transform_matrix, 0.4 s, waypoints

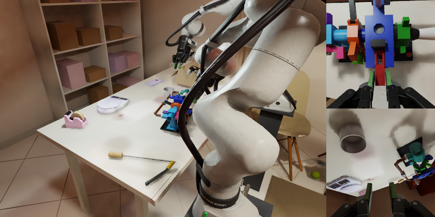R 583 -272 212, -7 62 -78, -95 20 24, 30. L 316 -5 143, 41 10 -90, 23 -97 0, 18. Camera -104 936 642, 49 -73 -48, -83 -55 -1
right matrix: -0.300 -0.952 -0.066 0.583 -0.756 0.195 0.624 -0.272 -0.581 0.237 -0.778 0.212; gripper: 0.030
left matrix: 0.880 0.233 0.414 0.316 0.209 -0.972 0.103 -0.005 0.426 -0.004 -0.905 0.143; gripper: 0.018

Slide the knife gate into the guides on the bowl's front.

right matrix: -0.299 -0.952 -0.066 0.583 -0.756 0.194 0.625 -0.272 -0.582 0.237 -0.778 0.212; gripper: 0.029
left matrix: 0.880 0.234 0.414 0.318 0.210 -0.972 0.104 -0.005 0.427 -0.004 -0.904 0.143; gripper: 0.003
